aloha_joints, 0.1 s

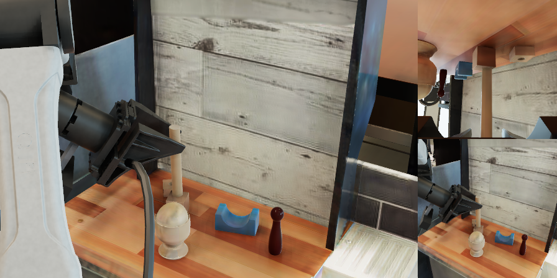R joints 45 129 88 -53 55 -86, 399 165 126, 55 -61 -57, 74 67 0, 43. Camera -209 -288 531, 74 48 -47, 54 -84 0
[0.783, 2.253, 1.544, -0.927, 0.964, -1.494, 0.58]

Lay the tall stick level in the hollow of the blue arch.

[0.782, 2.255, 1.544, -0.925, 0.962, -1.493, 0.47]
